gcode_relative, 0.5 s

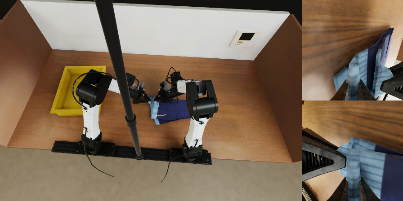R 317 -58 59, 3 69 -72, 5 -72 -69, 11. L 323 -11 38, 1 -82 -57, 10 -56 82, 11. Camera -192 -47 912, 51 2 -86, 7 -100 2

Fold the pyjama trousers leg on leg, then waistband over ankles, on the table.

T1 G91 G1 X-0.4 Y-4.5 Z11.6 A0.5 B0.2 C0.1 S0.0
T2 G91 G1 X-0.2 Y-4.5 Z12.0 A-1.0 B0.2 C0.1 S0.0
